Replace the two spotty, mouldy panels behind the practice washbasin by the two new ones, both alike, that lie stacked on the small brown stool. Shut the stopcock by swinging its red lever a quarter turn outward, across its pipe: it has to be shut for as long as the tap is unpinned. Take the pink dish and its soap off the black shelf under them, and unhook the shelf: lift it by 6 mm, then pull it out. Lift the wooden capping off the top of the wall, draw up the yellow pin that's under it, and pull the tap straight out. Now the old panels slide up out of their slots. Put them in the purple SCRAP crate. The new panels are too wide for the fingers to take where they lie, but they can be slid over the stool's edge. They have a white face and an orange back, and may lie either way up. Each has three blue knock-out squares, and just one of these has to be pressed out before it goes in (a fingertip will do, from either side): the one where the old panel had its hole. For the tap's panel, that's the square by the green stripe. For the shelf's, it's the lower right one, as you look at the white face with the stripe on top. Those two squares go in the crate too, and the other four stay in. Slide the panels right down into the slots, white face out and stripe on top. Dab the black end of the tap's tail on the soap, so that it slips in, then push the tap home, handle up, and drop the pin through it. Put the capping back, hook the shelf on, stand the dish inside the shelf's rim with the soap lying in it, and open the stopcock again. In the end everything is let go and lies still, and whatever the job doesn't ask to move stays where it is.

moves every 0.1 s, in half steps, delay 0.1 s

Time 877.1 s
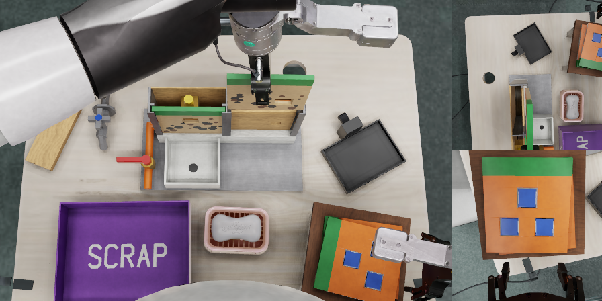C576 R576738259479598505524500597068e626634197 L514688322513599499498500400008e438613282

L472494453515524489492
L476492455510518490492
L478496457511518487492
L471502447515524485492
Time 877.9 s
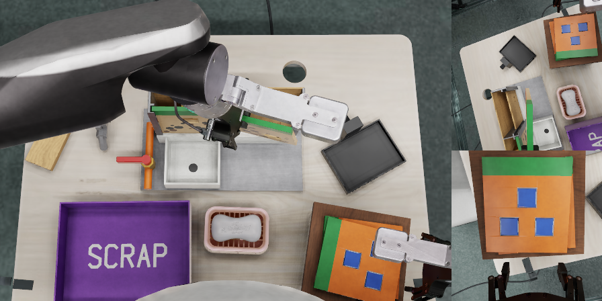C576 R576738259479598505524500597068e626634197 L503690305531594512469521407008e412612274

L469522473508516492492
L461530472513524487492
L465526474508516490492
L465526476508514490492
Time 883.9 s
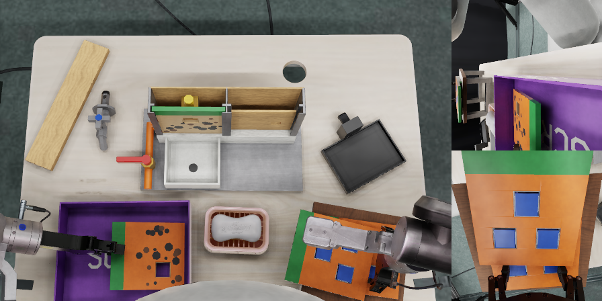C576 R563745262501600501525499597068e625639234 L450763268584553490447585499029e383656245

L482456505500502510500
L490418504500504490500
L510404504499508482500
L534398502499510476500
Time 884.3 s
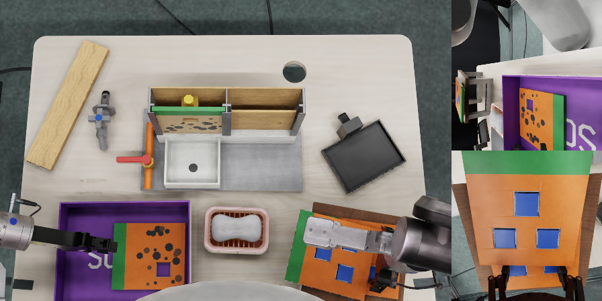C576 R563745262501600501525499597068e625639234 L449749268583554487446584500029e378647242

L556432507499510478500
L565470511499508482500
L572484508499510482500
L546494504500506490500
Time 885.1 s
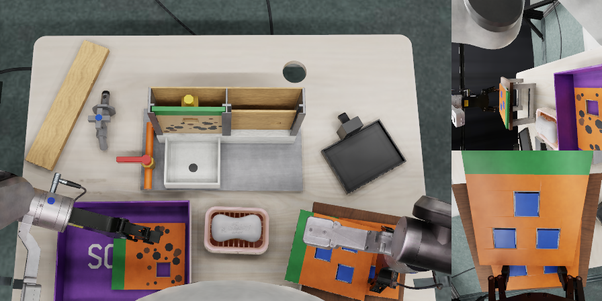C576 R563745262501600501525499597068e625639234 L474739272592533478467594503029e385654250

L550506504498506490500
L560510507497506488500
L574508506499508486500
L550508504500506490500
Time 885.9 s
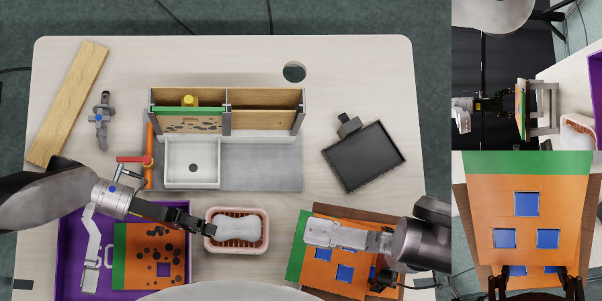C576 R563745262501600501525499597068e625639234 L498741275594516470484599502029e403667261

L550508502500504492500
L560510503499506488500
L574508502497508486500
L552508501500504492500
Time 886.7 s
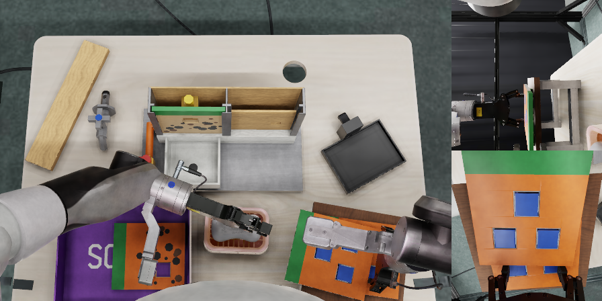C576 R563745262501600501525499597068e625639234 L521744274593505465495600502029e423679263

L537504488
L531504488
L528504491
L522502491
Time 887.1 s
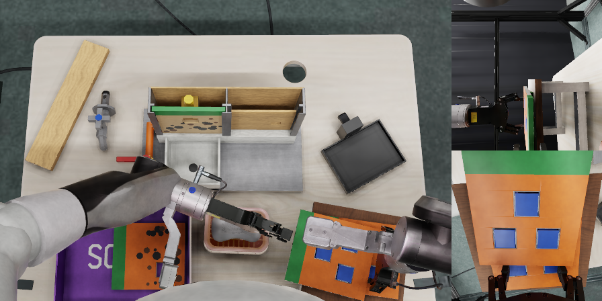C576 R563745262501600501525499597068e625639234 L528744272593504464496600502029e428681263

L518502493
L516502493
L516502493
L514504493
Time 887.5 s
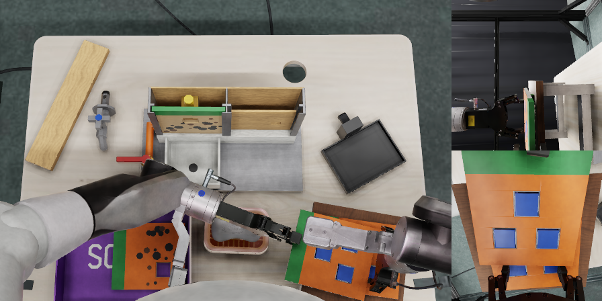C576 R563745262501600501525499597068e625639234 L531744271593504464496600502029e429682263

L512504495
L508502498
L504502500
hold
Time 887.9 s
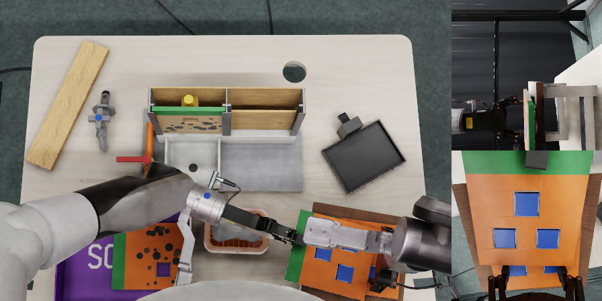C576 R563745262501600501525499597068e625639234 L533745270593504464496600502029e431682262

hold
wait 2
R500496500500500500460 L500500498500500500470
R502492500500500500460 L500500498500500500470
R504488502500500500460 L498500500500500500481
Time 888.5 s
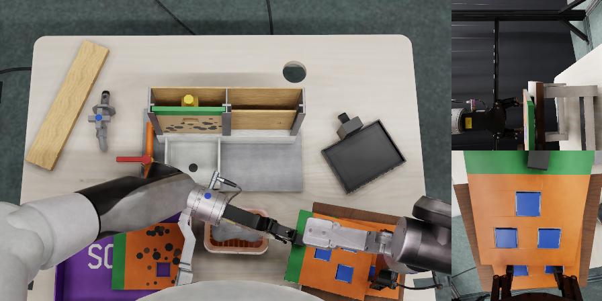C576 R563744262500600500524500597038e625639233 L533745270593504464496600502008e431682262

R504488502500500500462 L498500502500500500492
R504490502500502500474 L498502500500500500492
R506490502500502500490 L498502500500500500492
R504488500 L480482503
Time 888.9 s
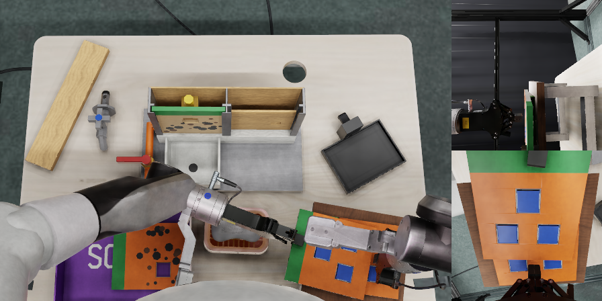C576 R563742262500600500525500597000e625638232 L533744270593504465497600502008e428682262

R500486502500500502500 L462464508500498502492
R480492501498496508500 L440472511500494504492
R462498504497494514500 L430488505500494504492
R454500502495494518500 L424500500500494506492
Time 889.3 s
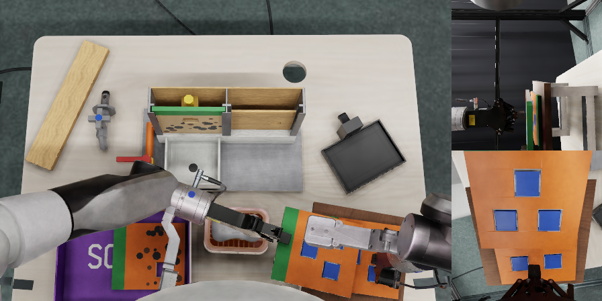C576 R560740262496600499523502597000e625637231 L525740271594506466495600502008e420678263

R470500505499496512500 L450500498
R466500504499494512500e493494520 L450502498500496504492
R450500502495492518500e491496528 L438500497502494504492
R446500509495492518500 L422504498502492506492
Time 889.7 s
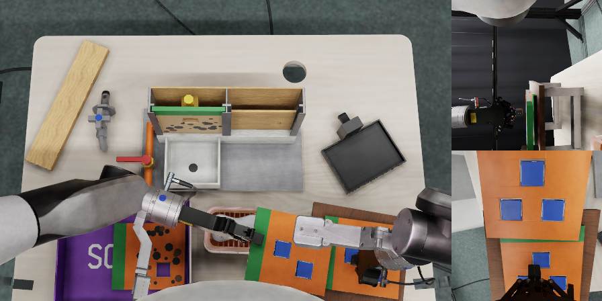C576 R550740262482598495517508598000e624637235 L511741270595509471491600502008e409675260

R464502506497494512500 L448502499500496504492
R458502502497492514500 L448500499500496504492
R442502501495492522500 L438498497500494504492
R442502501493492522500 L430504499500494506492
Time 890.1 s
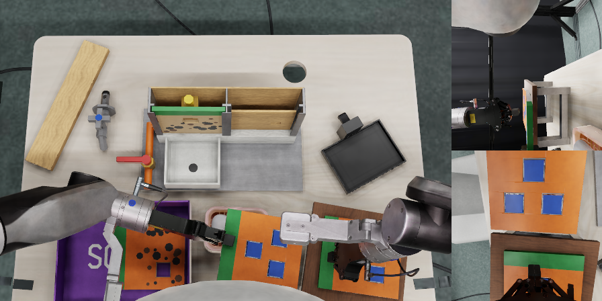C576 R539740263470595491510513599000e622638241 L499741270596513475487599502008e400671256

R444502501493492520500 L432502497500494504492
R436502503495490522500 L430500497500494504492e458482468
R440502501495490520500 L432502497500494506492
R442502501493490520500 L434500499500492504492
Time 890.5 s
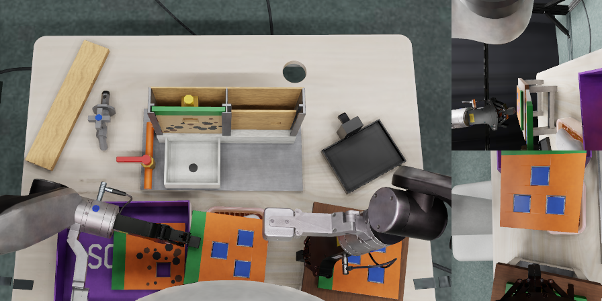C576 R526740263456588484501518598000e618641247 L485742270596517479483599501008e392667251

R438502501493490524500 L430500497500494504492
R442504501493490522500e479532523 L434502495500494506492
R440508499495492518500e475536525 L436502497500494506492
R432510497497494518500 L434500497500494504492
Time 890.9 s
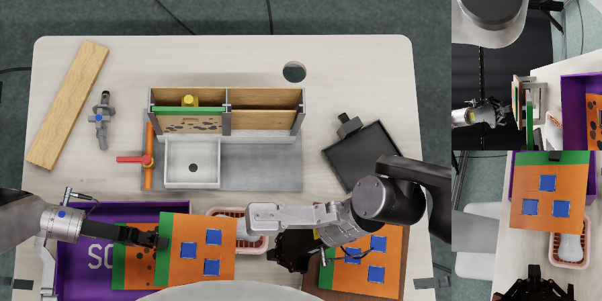C576 R514740263444579478492521597000e614646253 L472743269597520483480598501008e386663246

R428510498497494518500 L432502497500494504492
R456508498498496510500 L458502500
R458512496504498504500 L458504500500496506492
R442518497506502504500 L446504497500494508492
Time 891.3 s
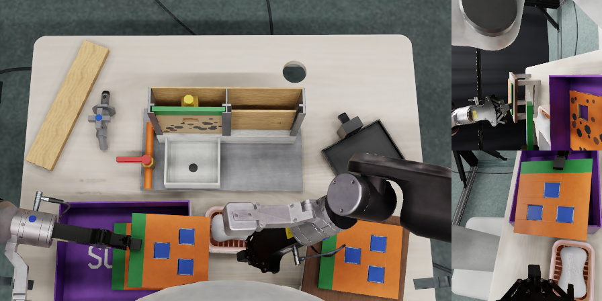C576 R502742263438575477488520597000e608652259 L462743269596523486477597500008e383660243

R429520491506500504500 L432508495500492510492
R456514492 L458504498500496506492
R458518492508502498500e474534509 L478512499501498512492
R448528497514508491500e462546510 L486518501501498518492
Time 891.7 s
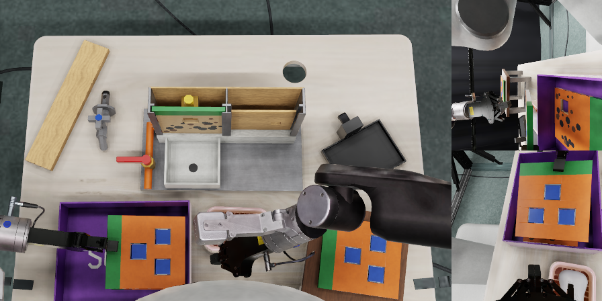C576 R492745263437575480488516598000e602657263 L453746268595529490471596500008e380657240

R437526481512506493500 L484518501499498518492
R453516482506504496500 L490510500498498510492
R463516488506504496500 L498508502500500510492e493496488
R466516496508504496500 L504510500500500510492
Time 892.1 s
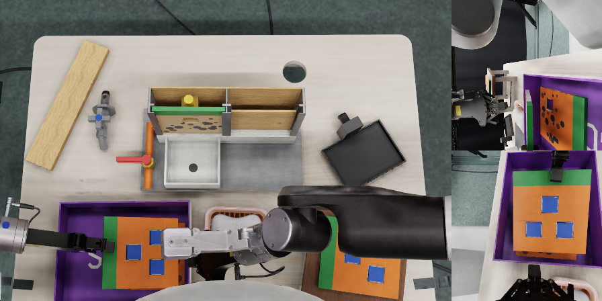C576 R482750262440580491494507600000e594665265 L450750268591541490459591499008e379655238

R468514492506504496500 L506506500500500508492
R476512495506504496500 L504506498498500508492
R480510493504502496500 L504504502
R484510495504502498500 L504502504500500504492
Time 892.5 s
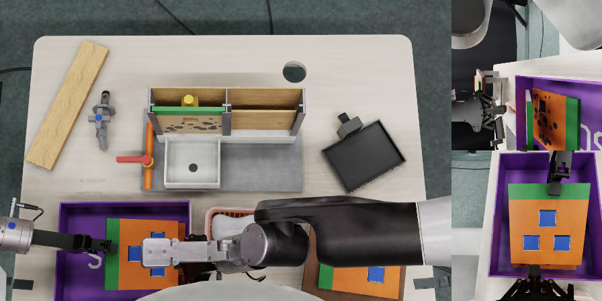C576 R476753260443582496497503600000e589670266 L451752268588546490454589499008e378654237

R486508499 L502502502
R488508499504502498500 L504498502500500502492
R488508501504502496500 L502502502500498504492
R486508495502502498500 L502500504500500504492
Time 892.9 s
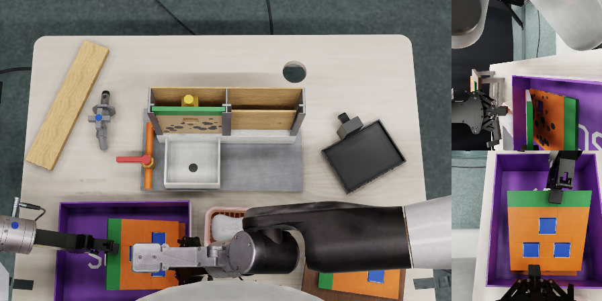C576 R473754260444583498498501600000e586672266 L452753268587549490451587499008e378654237

R492504500 L502498502
L502498502
hold
hold
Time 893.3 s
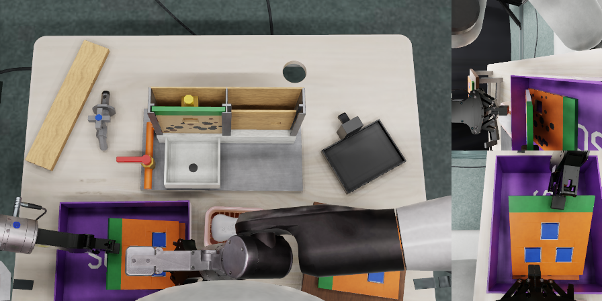C576 R472755260444583499499500600000e583674266 L452753268586550490450587499008e378654237

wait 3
R490518500
R482530501
R482526493500498500500
R484522493
R486520495
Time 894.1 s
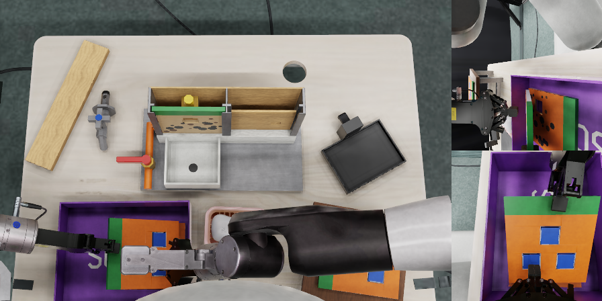C576 R469760260444583500499500600000e580676266 L452753268586550490450587499008e378654237

R488518495
R492514496
R492512496
R492512496
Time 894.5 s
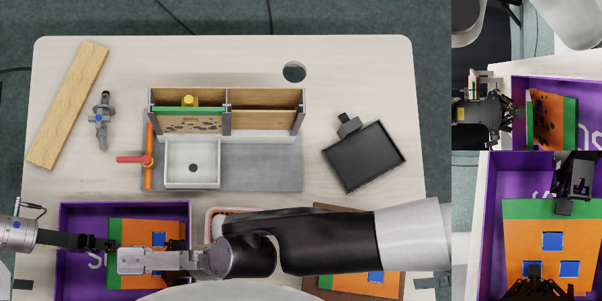C576 R467763260444583500499500600000e578677265 L452753268586550490450587499008e378654237

R494508494
R496510494
R494512494
R496508494
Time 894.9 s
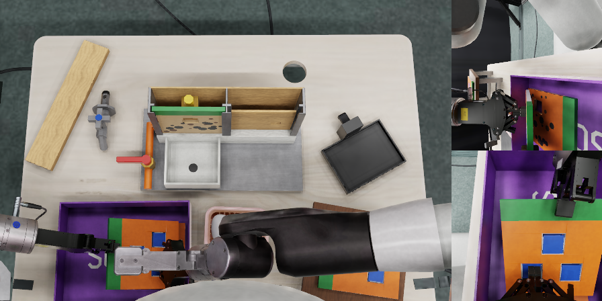C576 R466765260444583500499500600000e577678265 L452753268586550490450587499008e378654237

R498502496
hold
hold
hold
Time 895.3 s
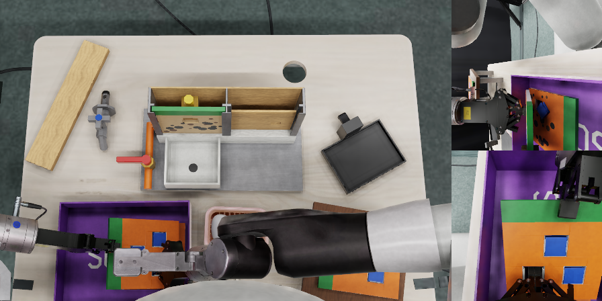C576 R466765260444583500499500600000e578678265 L452753268586549490450587499008e378654237

hold
R514478499 L500500500
R530454501 L500498500
R547446510500500498500
R553448513
R555448515502502496500
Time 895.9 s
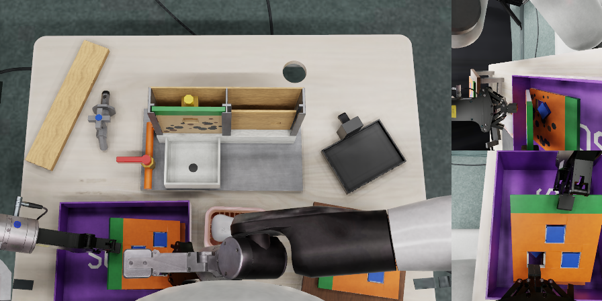C576 R474756259445583498498501600000e585673265 L452753268586549490451587499008e378654237

R561458517502504494500
R565466519502504494500
R569470519500504494500
R543482514e537482482
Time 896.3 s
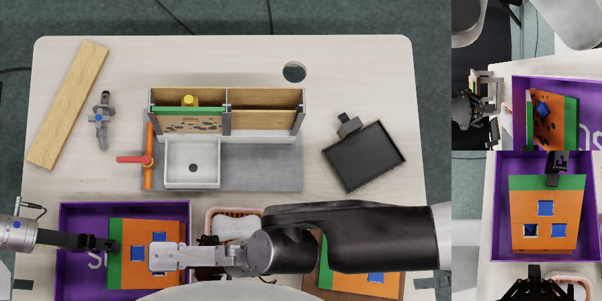C576 R485749261448585499499501600000e594667264 L452753268586549490450587499008e377653237

R539486514502504496500e531486482 L500472500
R547482510500504494500 L500444500
R549482512500502494500 L506430510500494502492
R543484514502502496500 L513430513496490504492
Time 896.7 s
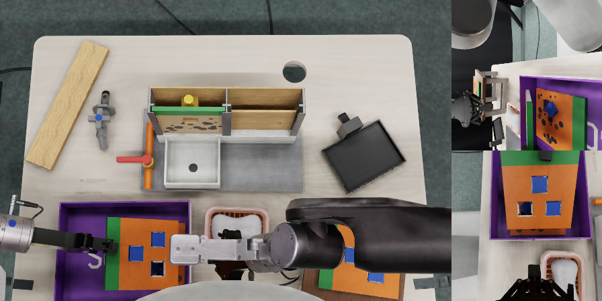C576 R494745263451587500501501600000e602661261 L452744268586551491449586497008e375648233

R541486512502502496500 L517426511494490504492
R545484512500504494500 L529436519492484508492
R549482512500504494500 L539444526489478513492
R537486510 L533460518490486508492
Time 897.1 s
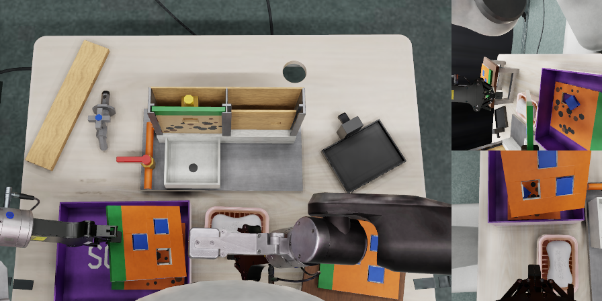C576 R503742264453589500503501600000e607656257 L458732272583556498444582484008e372641227

R541486512502502496500 L535464520490484508492
R551484510502502494500 L541466528485474513492
R559486511502504494500 L551456530485474513492
R561488509502504494500 L551458530485474515492
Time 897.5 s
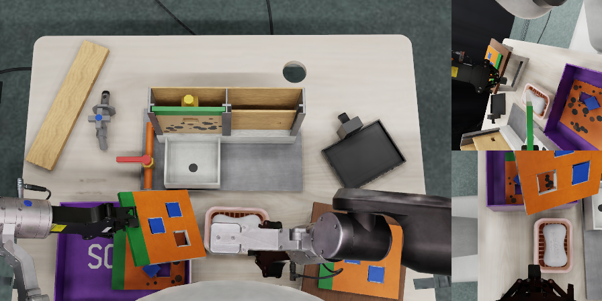C576 R512740266456590501504501600000e613650252 L466725278577563505442574466008e371639227

R563488509500504494500 L553456529485474515492
R560490507500504494500 L555456527483476515492
R560494507502504494500e530482451 L555456529483476515492
R560496503502504494500e527484447 L556454531485474515492
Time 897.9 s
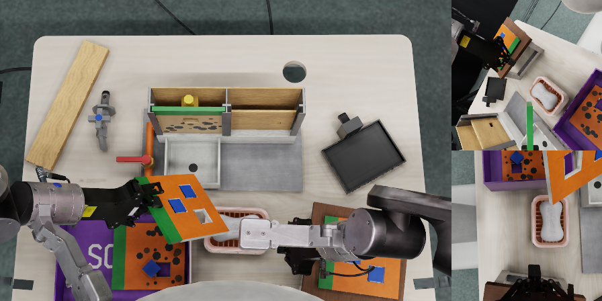C576 R524738267461592502505500600000e619645244 L476717284567573511443560444008e373640233

R562500499500506494500 L556454531485474515492
R560502497500504494500 L557456529485476513492e534520572
R560502499500504494500 L557456529487476513492e542520580
R560500499500504494500 L557458527485476513492
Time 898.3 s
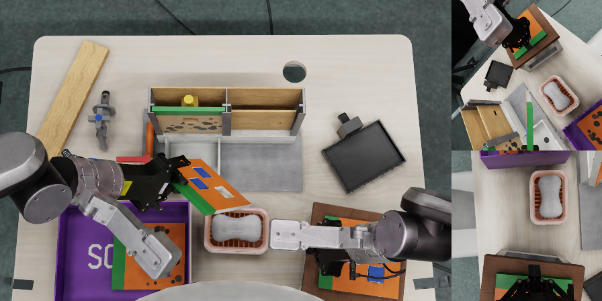C576 R536739266464593502507501600000e624641234 L485709291556582514452546425008e380641247

R562500499500504494500 L558458531483476515492
R560502499502504494500 L554458541485474515492
R560502499502506494500 L554462543485474515492
R560502497500506494500 L552466546485474515492
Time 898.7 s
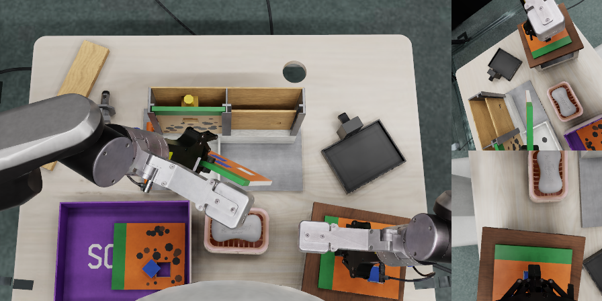C576 R548739265469595503509500600000e627638225 L495701297543590512464529411008e393641264

R562502499500504494500 L550468550485474515492
R562502499500504494500 L549468552485474515492
R562502499500504494500 L547472554485472515492
R562502499500504494500 L543476556483472515492
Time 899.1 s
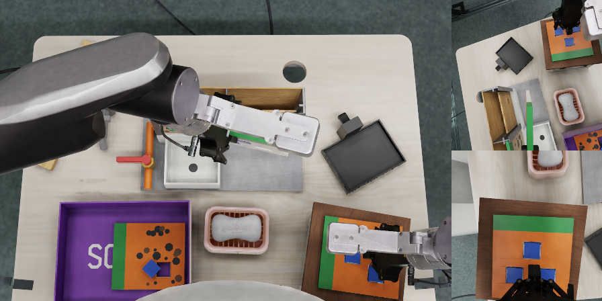C576 R560740264472596502510501599000e628635216 L504695307531595508481514403008e410635276

R538500502 L526486533490484510492e557452525
R532500502502504498500 L522490533494488508492e551448518
R534500502502502496500 L520490539490484510492
R538500500 L522488541492484510492
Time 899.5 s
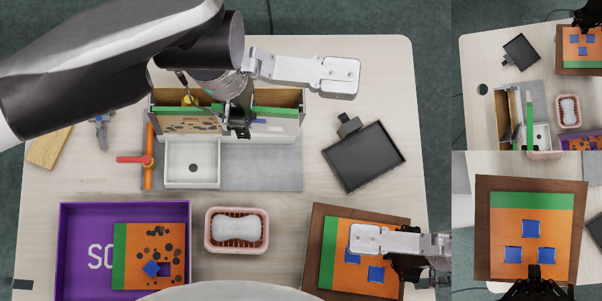C576 R568740264475597503512500599000e628634211 L510693315523597503492505400008e422627281

R522500501 L515494525494490508492
R522500501500504498500 L507504520496494504492e530470503
R522500501 L503510520e522472501
R520500501 L497508526502496504492
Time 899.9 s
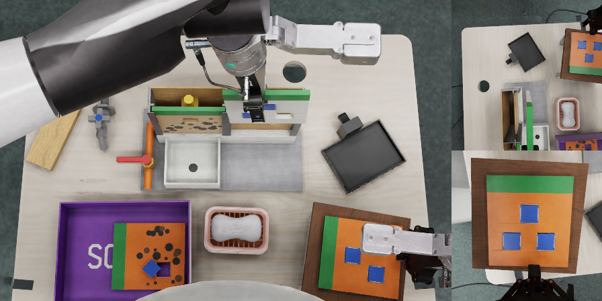C576 R573740264476597503513500599000e628633208 L512693319521598500497501400008e430622283

R516500499502502498500 L501508518
R516500499 L503508514
R514500501 L501508514498498502492e518482499
R516500501500500498500 L501510514e520478499
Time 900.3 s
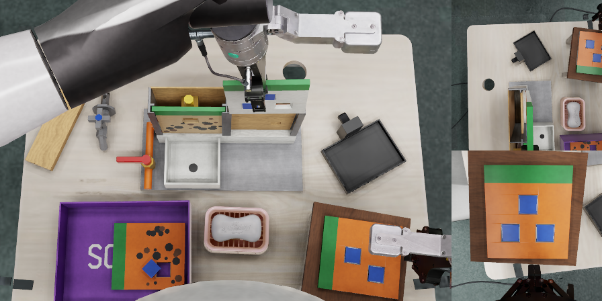C576 R576741263477597504514500599000e628632206 L513694322520598499499500400008e433620283

R514500501 L497506518
R508500502 L498504510
L498502504
hold
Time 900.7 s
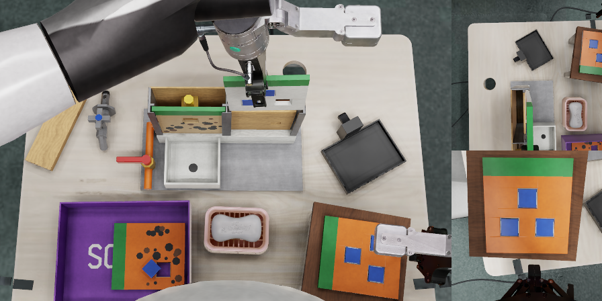C576 R577741263478597503514500599000e628632206 L513694324519598500499501400008e435619283

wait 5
L500504500
L502508500
L502512502
L500512502
L496510500e502490498
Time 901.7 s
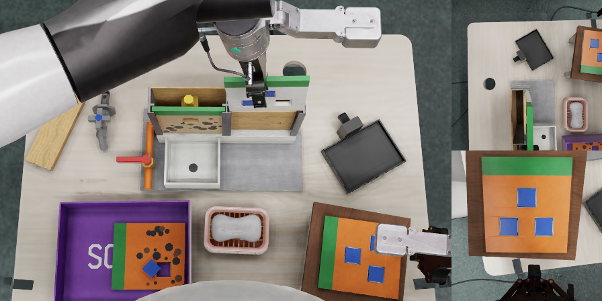C576 R577741264478597504514499599000e628632205 L513696324519598500499501400008e435619283

L494510500e500488498
L494508500
L498508500
L498512500
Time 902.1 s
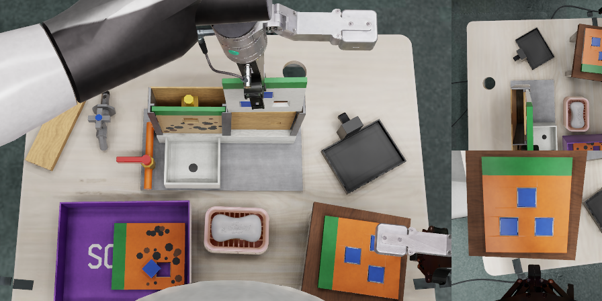C576 R577741264478597504514499599000e628632205 L512697324519598500499501400008e435618283

L498514500
L498510500
L498506500
L498504502
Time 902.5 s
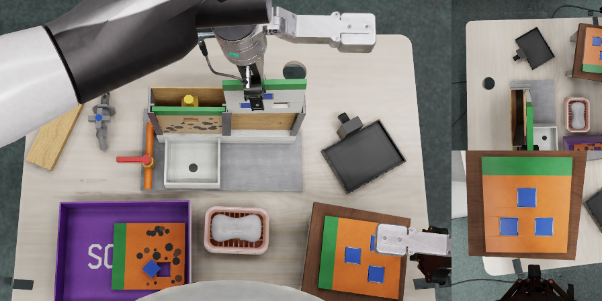C576 R577741264478597504514499599000e628632205 L512699324519598500499501400008e436619283

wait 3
L506516500500500506492
L514528499501500514492
L512546499501500512492
L508556500500500506492
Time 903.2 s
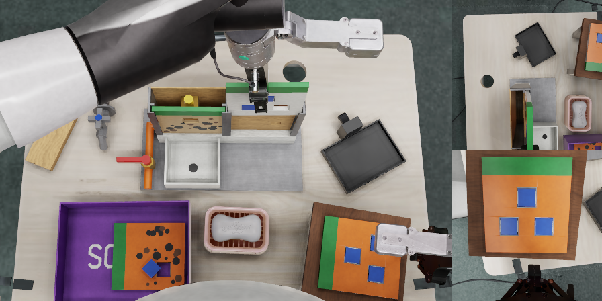C576 R577741264478597504514499599000e628632205 L514704324513599501499501400008e440621284

L502562500
L502562500
L502562500
L502558498
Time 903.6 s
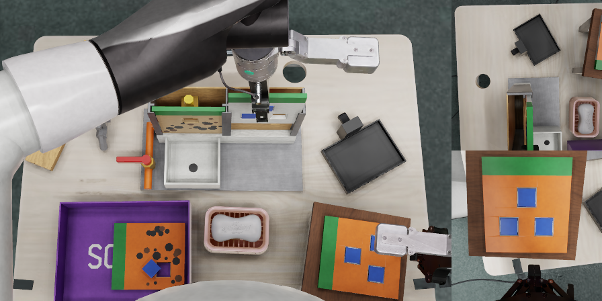C576 R577741264478597504514499599000e628632205 L514717324512599500499500400008e443628284

L500540498
L500532500
L502528500
L502526500
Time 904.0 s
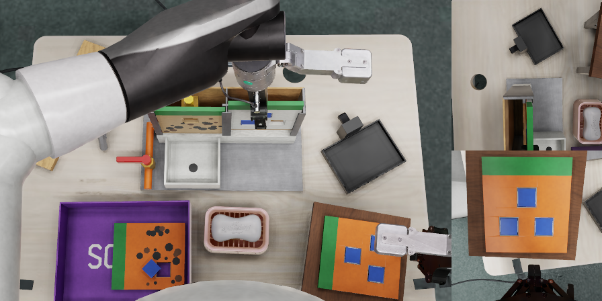C576 R577741264478597504514499599000e628632205 L514724324512599500499501400008e444633284

L502522500
L502518500
L502512500
L502510500
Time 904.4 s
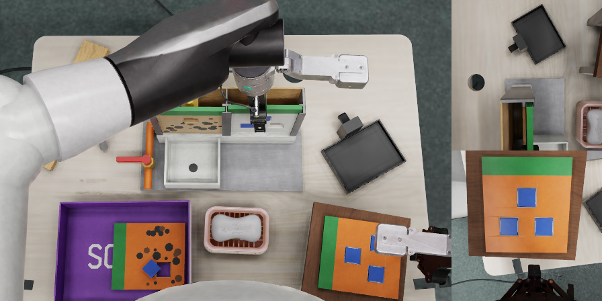C576 R577741264478597504514499599000e628632205 L514728324512599500499500400008e445635284

L502512500
L502514500
L502512500
L502506500
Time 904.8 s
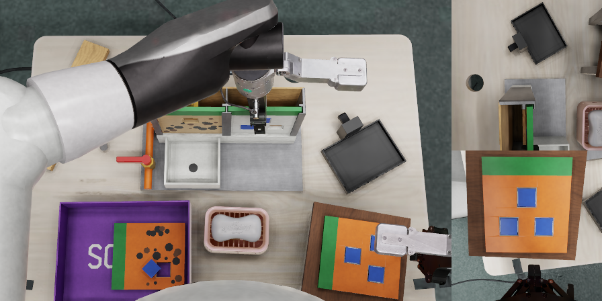C576 R577741264478597504514499599000e628632205 L514730324512599500499500400008e445637284

hold
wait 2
R500500500500500500540 L500500500500500500516
R500500500500500500540 L500500500500500500516
R500500500500500500540 L500500500500500500514
